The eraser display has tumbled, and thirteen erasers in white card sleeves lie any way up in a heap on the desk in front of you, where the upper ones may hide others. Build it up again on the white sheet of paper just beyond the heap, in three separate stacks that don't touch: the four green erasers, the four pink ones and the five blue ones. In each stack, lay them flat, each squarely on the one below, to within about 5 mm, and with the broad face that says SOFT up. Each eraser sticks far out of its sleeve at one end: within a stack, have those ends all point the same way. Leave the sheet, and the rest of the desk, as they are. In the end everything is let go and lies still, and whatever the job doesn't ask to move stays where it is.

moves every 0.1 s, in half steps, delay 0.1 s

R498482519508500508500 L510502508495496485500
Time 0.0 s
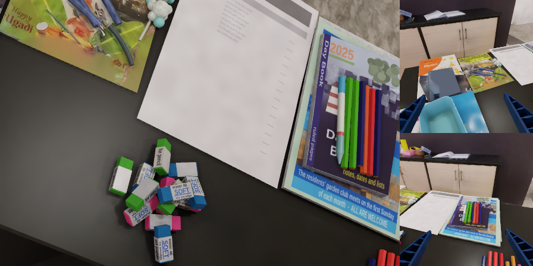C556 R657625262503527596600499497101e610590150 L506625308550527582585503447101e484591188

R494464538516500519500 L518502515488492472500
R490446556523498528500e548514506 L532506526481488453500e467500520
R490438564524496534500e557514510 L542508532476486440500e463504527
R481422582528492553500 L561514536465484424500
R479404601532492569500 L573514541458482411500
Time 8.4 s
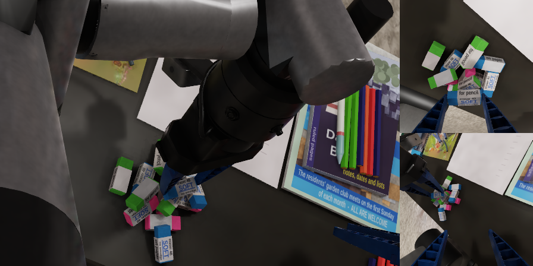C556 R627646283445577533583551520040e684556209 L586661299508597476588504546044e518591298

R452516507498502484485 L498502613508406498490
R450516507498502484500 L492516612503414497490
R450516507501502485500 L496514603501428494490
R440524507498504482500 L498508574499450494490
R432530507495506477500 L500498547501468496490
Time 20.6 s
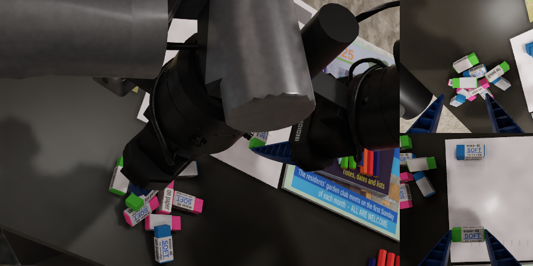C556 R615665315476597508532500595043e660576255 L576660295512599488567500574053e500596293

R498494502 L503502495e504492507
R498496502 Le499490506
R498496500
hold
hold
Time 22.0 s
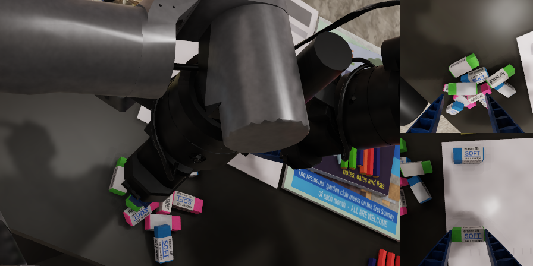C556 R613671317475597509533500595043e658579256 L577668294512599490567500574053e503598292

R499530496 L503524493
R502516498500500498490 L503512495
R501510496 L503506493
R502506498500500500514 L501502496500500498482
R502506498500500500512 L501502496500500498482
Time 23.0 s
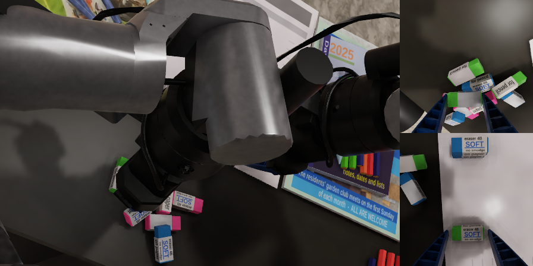C556 R613675316475597509533500595054e658581255 L578672294513599489567499574044e501599290

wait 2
R502484500 L500484500
R506468499 L498468500
R502430500495522522474 L509434514498490474490
R496400499489544541474 L520410524495478450490
R498390500478562558485 L522412536489468431490
R487394497467570573500 L532418542484466420490
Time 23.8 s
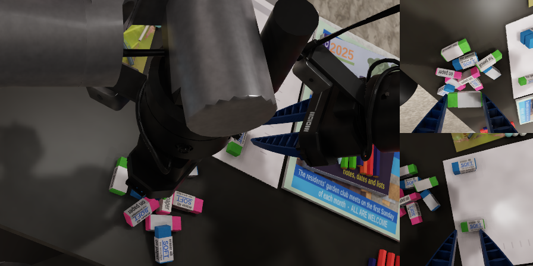C556 R611656315452587509554521581028e664578250 L583654297546588488554483582044e490600286

R487394499455568575500e519526457 L533418556477464415490
R485392495449560577500e506534464 L543410562472464410490
R480392500448550571500 L537420566470470419490e520560422
R485402497447538565500 L535426558470478429490e556564440
R488428501463522545500 L526446541479484449490
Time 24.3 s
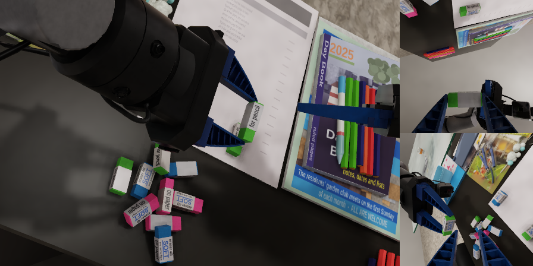C556 R606628314412545513547585524028e668582242 L594632310596529492515478597044e481609268

R496460499477512526500 L514466526487490470490
R496478501490506512500 L505486511493496487490
R500492500 L499496506
R500494502
R500494502
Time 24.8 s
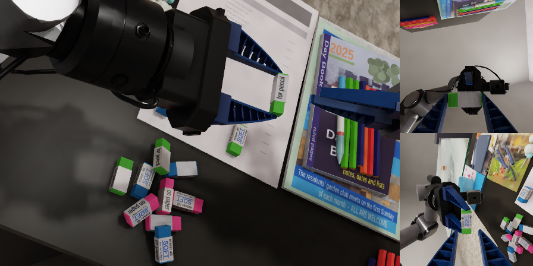C556 R605624313408536514538591513028e667584242 L595628313599515495508483598043e487614264

R500494502
R500494502
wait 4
R486504501501500504500
R472510502500502508500
R460518505499502506500
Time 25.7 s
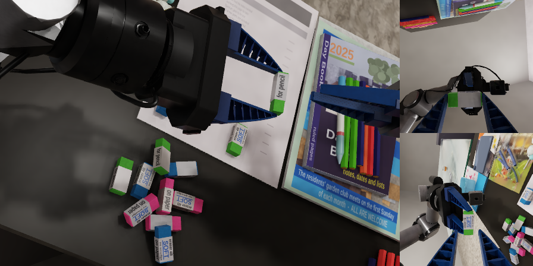C556 R603624314407534515535593513028e666585242 L595628314599515495508483598043e487614264

R454520506
R462516502
R475514497
R487510499
R493508497
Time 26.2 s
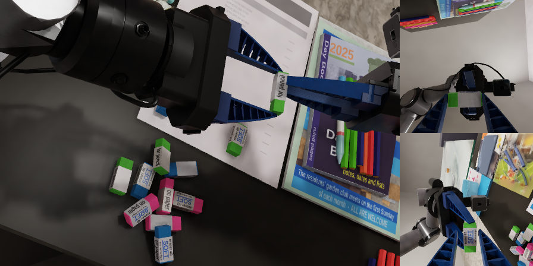C556 R596626315407532515534593513028e664587243 L595628314599515495508483598043e487614264

R496506499500500500483
R498506498500500500483
R497504497500500500490
R497502497498500502494
R497502497498500502494
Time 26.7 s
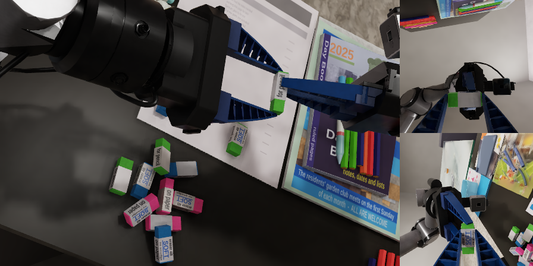C556 R596627315407532516534593513017e664588243 L595627314599515495508483598043e487614264

R497502497500498500494
R497502497500498500505
hold
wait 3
L500498500500500500514
L500498500500500500512
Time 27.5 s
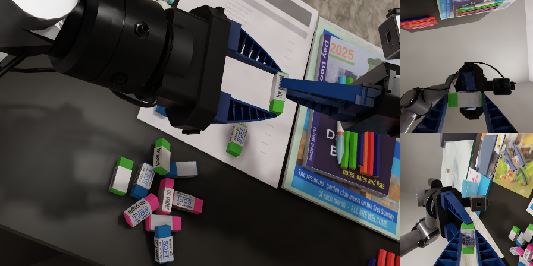C556 R595627315406532515534593513017e664587243 L595628314599515495508483598047e487613264

R504510501496502491500 L488498501500500500507
R511518506494504481500 L475496499
R524540507485506460500 L449502501498502509500
R533558509477510444500 L431508501494504520500
R542568513476512429500 L439550495487510550500
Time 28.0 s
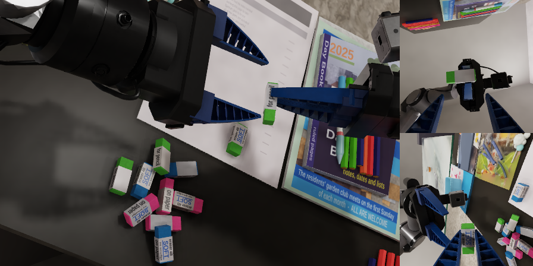C556 R599636315419557513557582499017e664582246 L586628314597522493510486598054e483609268

R546576512474514420500 L458588487480516576500
R546576514477518413500 L482604482483516580500
R545576517479518413500e430472581 L494614481486512577500e553468582
R536562513484514428500e420496571 L496608480488510566500e571488562
R523548511490514445500 L501588485491508553500
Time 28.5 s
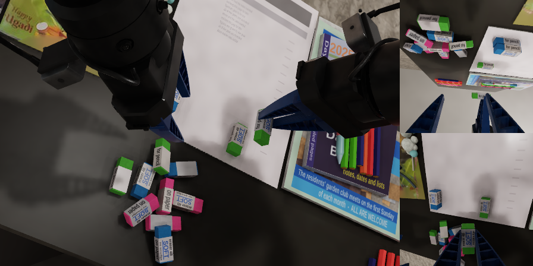C556 R611657317481598502594519472017e657571260 L580655310562575477519514597054e483599284

R519532510496508464500 L498560490494504538500
R508516508500504480500 L496536493497504523500
R508506508500504490500 L495518497499502513500
R504500507 L498506498
R503498505
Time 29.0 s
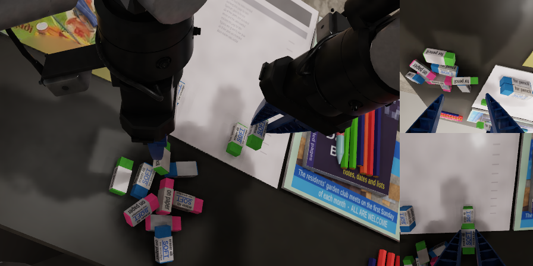C556 R613662318500600500595500468017e646571267 L580664309545585474517521596054e493598290

R503498503
R503498505
R503498505
R503498503
hold
hold
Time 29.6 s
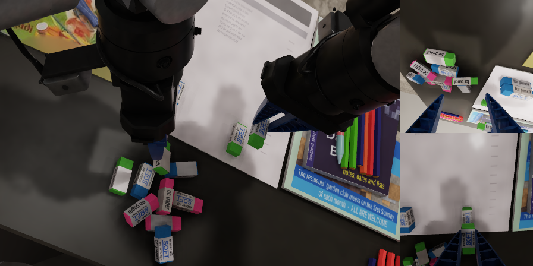C556 R614662318500600500595500468017e646571267 L579664309545585474517521596054e494598290

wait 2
R498512502 L507512496
R498526502502498500500 L515524493500498498500
R500542498502498498500 L522536489
R501548496502498498500 L521544485
R501538494 L515534486
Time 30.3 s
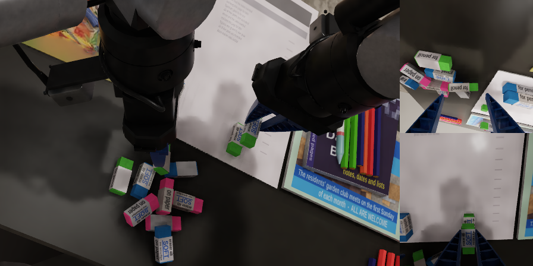C556 R613668319501600503595500469017e645574267 L583671308545585474517521596054e496600289

R503528493 L508522490
R502516498 L503512497
R501510496 L502506498
R502506498498500500514 L500502498502500500481
R502504498498500500513 L502502498502500500481
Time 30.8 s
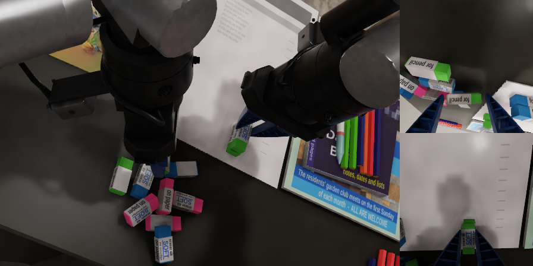C556 R613671319501600502595500469021e643576267 L585673307545585474517520596046e498602288

R499502496500500500508 L500502498500500500490
R499502496 L498502500500500500492
R502502498 L498502500500500500492
L498502500500500500492
hold
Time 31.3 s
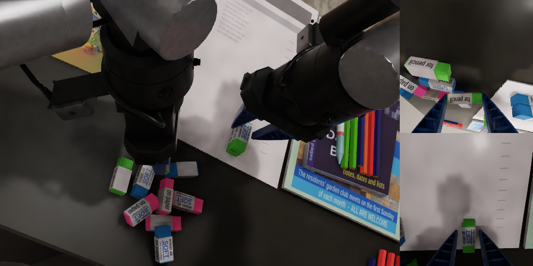C556 R613672318501600502595500469029e645575266 L585673306546585474517520596044e497601288

R502488500 L498488500
R502474500 L496472501
R494442493496496517500 L498446502514520489490
R489416486494492536500 L502428502528540477490
R492402471494488565500 L507432494543560470490
R487402452493482588500 L510444488554574466490
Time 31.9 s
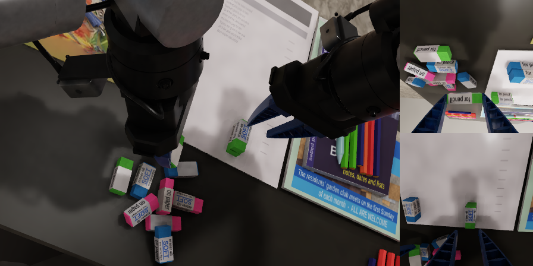C556 R610656314474596496594525477029e653574261 L584662306550584477545498589044e492599288

R494404436493486596500e566542420 L513452483558576465490
R490402426493488600500e536560431 L515456482558574467490e477500489
R491412430495492589500 L516456480561574468490e481502488
R493420440498496574500 L518454480564574467490
R493444461499496551500 L520454477567572469490
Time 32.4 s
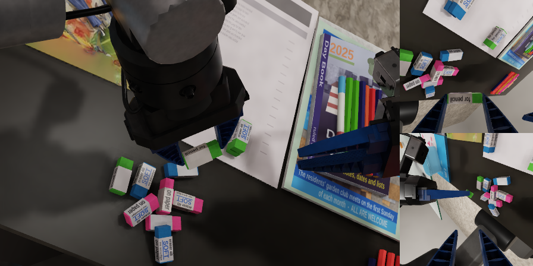C556 R607631296413546485548587486029e665581247 L588650301561577483579442521044e486597287

R497466476499498533500 L519456475569570470490
R496482491500500516500 L520456471570568474490
R500494498 L522456470572566476490
R498496502 L524452468574566475490
R498496502 L522448470577566477490
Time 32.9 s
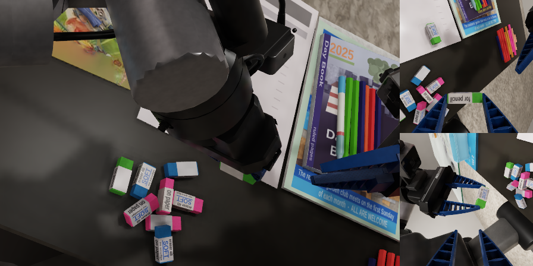C556 R607627293407533484536592485029e664585245 L593639295571570491548442434044e481594287

R498496500 L519452473569556480490
R498496500 L518458478562548484490e495492503
Re507486503 L511472483545534490490e498496500
Re509486502 L508480488525520492490
R502504500 L505488493512510497490
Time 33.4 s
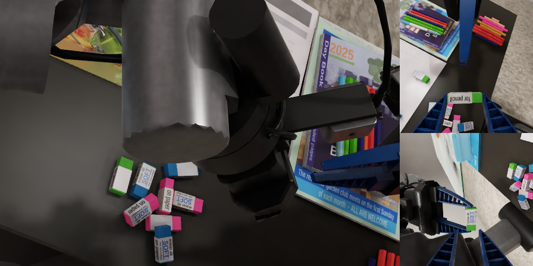C556 R607627293407533484535593486029e665584245 L597631290577564495511480403044e479592288

L503494497
L502496500
L502496498
L502496498
L502496498
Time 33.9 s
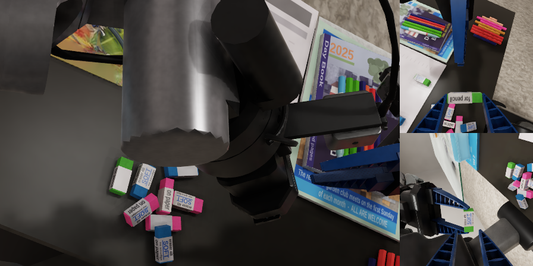C556 R607627293407533484535593486029e665583245 L597630290577564496510481402044e479591288

L502496500
hold
hold
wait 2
R487506497499502504500
R472512494498504511500
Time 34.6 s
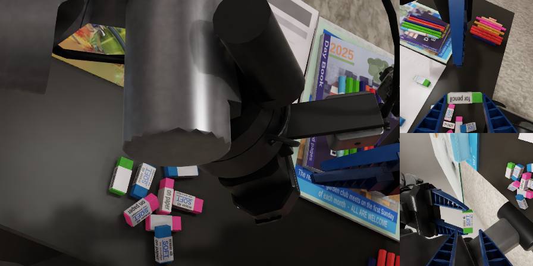C556 R606627293407532485534593485029e665584245 L597630290577564495510481402044e479591288

R457516489498502511500
R450514489499500506500
R461508490
R474506493
R487506495
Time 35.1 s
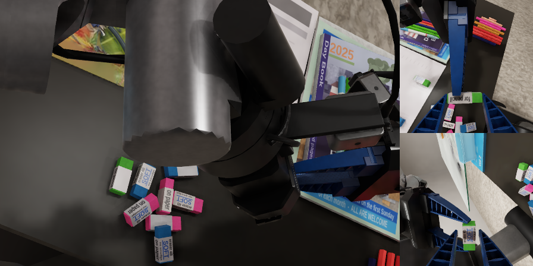C556 R597630292405527486529594485029e664588243 L597630290577564495510481402044e479591288

R493504495
R497504497500500500482
R497502497500500500482
R497502497500498500490
R497500497498498500494
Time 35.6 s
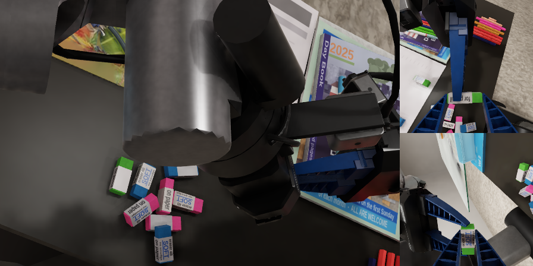C556 R596630292405527486529594485017e663588243 L597630290577564495510481402044e479591288

R497500497500500500494
R498500498500500500494
R498500498500498500504
hold
hold
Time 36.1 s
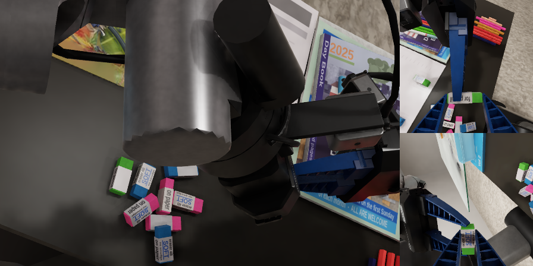C556 R596630291405528486530594485017e663589243 L597630290577564495510481402044e479591288

hold
hold
L500500500500500498514
L500500500500500498512
L490490500500498500508
R505500503 L477482499
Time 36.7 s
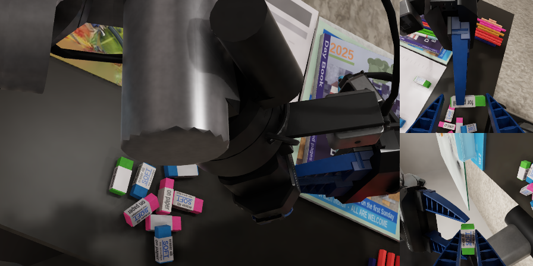C556 R595630291405527484529594485017e663588243 L596629290577563496510481402054e477589288

R505500503 L446486504506508507500
R503500503 L420496510509514514500
R507510513499502486500 L421550522513520524500
R513520522498504474500 L432598525519528529500
R526542541500506443500 L438626524512528528500
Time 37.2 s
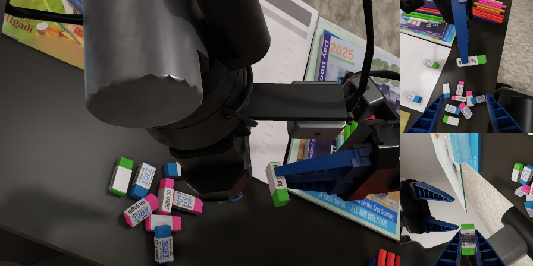C556 R597633293408536486538591483017e663585245 L580637295566575493497493400054e471582288

R537564557499508414500 L446628522510524525500
R545568574504510399500 L453614519507520521500
R548574579505512392500 L458600513506520517500
R542566577508512400500e430464583 L469568509503514512500
R534558570511512410500e405490580 L478542503502508508500
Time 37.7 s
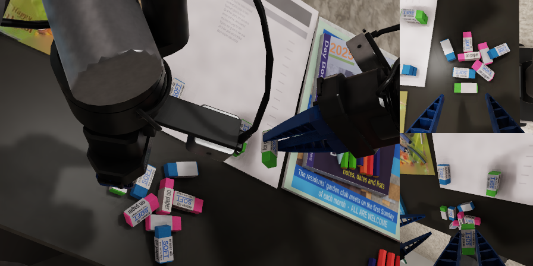C556 R610653312471596496592527472017e659571257 L568664300550586488478499402054e474585289

R516538544508508443500 L490516500
R510522525505502466500 L497506497
R510510510502502483500 L499502494
L499502494
L499502494
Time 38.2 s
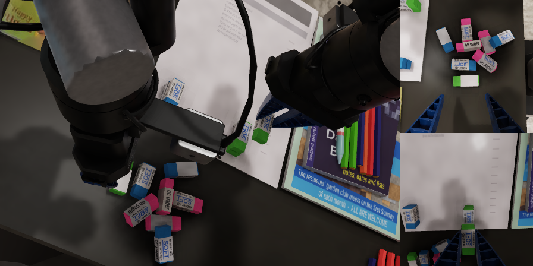C556 R613659318500600501595500469017e647570267 L567665301549586488477500403054e475586289

L499502494
L499500496
hold
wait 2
R500514502 L508514498
R500526502 L514528497
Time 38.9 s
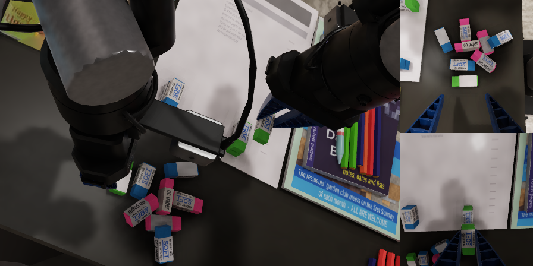C556 R613659319501600501595499469017e647571267 L568666300549586488477500403054e476587289

R500542498502500500500 L521538493
R500548498 L523542493
R499540496 L519532494
R500526498 L512522497
R500514498 L506512501
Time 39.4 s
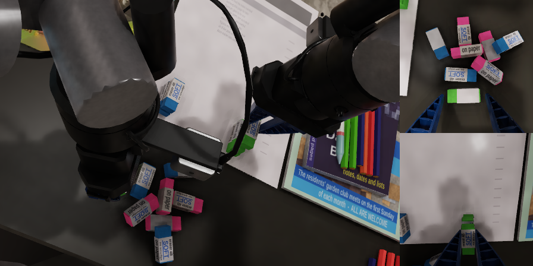C556 R613668319501600502595499469017e645575267 L572675299549586488476500403054e480592288

R500508498 L502506500
R500504500500498500514 L502502500498500502481
R498504500500498500513 L502502500498500502481
R498504498500500500508 L502500502500500500489
L500500502500500500492
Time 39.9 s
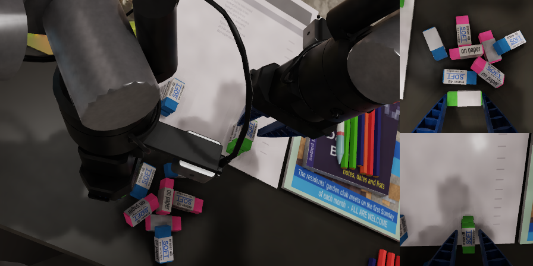C556 R613669319501600502595499469029e644575267 L572675299548587487476499403044e481592288

L500500502500500500493
L500500502500500500493
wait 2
R500486500 L498482500
R500470500 L496466501
R497444503505496515500 L498436511487476497490
R491426506511490530500 L502414516474452493490
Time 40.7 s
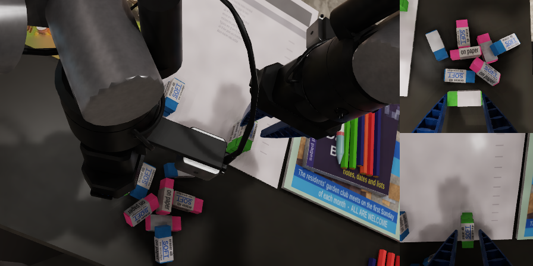C556 R612663318497600503596504471029e650574263 L572669299550586486484494402044e479591288

R490418508524482554500 L508420525457430489490
R479416507534476572500 L511436524441416484490
R486422501537480574500 L515444531435412484490
R482426502537482574500e548558403 L518446533431416485490
R480424504540486571500e519576418 L521446538425422486490e495524477
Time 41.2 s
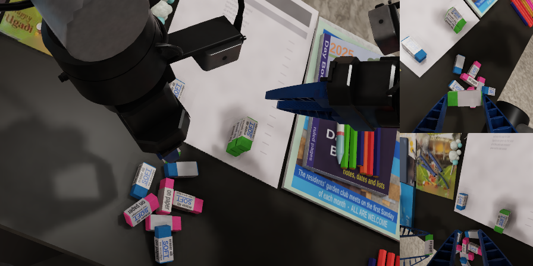C556 R605642319439576522578562504029e667577246 L576650305569571488547443432043e473589285

R479422507541490573500 L521446540421424485490e501526477
R479422505542490569500 L528442541416428484490
R479424507541494565500 L528440541414434482490
R487444507529498547500 L530436544412440483490
R493466506517500531500 L531436546408444482490
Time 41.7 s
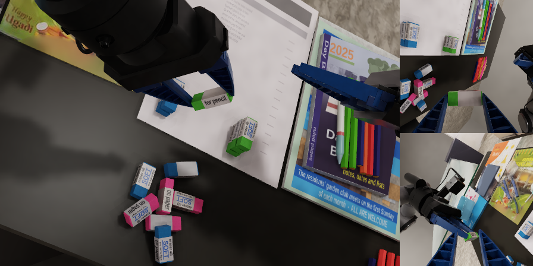C556 R599622320407520532532586539029e664593235 L583635315586550489551419530043e473593282

R499480504507500515500 L528438543414452482490e520520500
R500494502 L525444538421460485490e520520496
R502496502 L515462523444474490490
R502496502 L507476515468486493490
R502496502 L504486509487494495490
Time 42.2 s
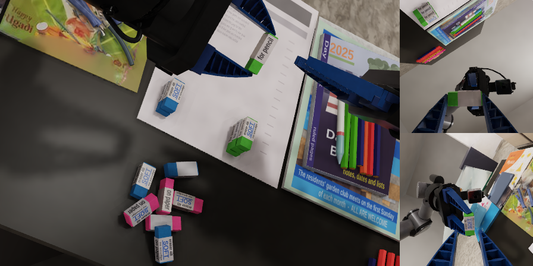C556 R598621321406513533527587542029e661596235 L589623323594534491525452584043e477596282

R502496502 L501496506
hold
hold
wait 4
R487502505500502502500
R474504510501504504500
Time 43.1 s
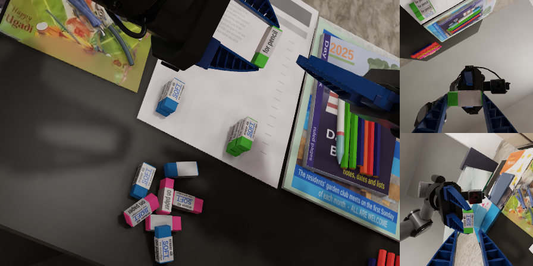C556 R598620322407512534527587542029e661597235 L589622323594533492524452584043e477596282

R457506511
R452510513500502502500
R459506511
R473504506
R486502503
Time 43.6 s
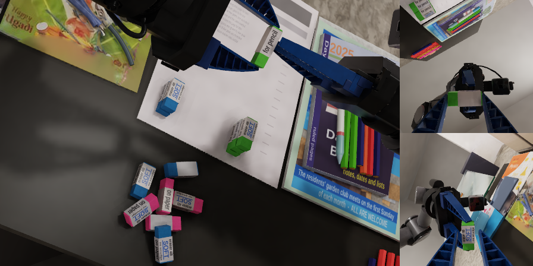C556 R590621325407510536525587541029e658599236 L589622323594533492524452584043e477596282

R492502500
R494504499500500498482
R494504499500498498482
R496502499500498500490
R495502497500498500494
